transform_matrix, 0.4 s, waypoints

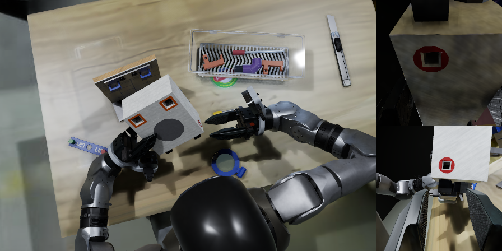R 189 -86 147, 29 94 15, 82 -16 -55, 35. L 248 27 162, 15 -86 48, 78 -20 -60, 60. Camera 100 19 931, 15 -8 -99, -46 -89 0
right matrix: 0.492 0.821 0.291 0.189 -0.285 -0.165 0.944 -0.086 0.823 -0.547 0.152 0.147; gripper: 0.035
left matrix: -0.612 0.777 0.146 0.248 -0.463 -0.202 -0.863 0.027 -0.641 -0.596 0.483 0.162; gripper: 0.060

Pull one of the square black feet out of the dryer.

right matrix: 0.514 0.804 0.299 0.190 -0.268 -0.181 0.946 -0.089 0.815 -0.566 0.123 0.140; gripper: 0.034
left matrix: -0.579 0.799 0.163 0.253 -0.484 -0.176 -0.857 0.032 -0.656 -0.575 0.489 0.166; gripper: 0.019
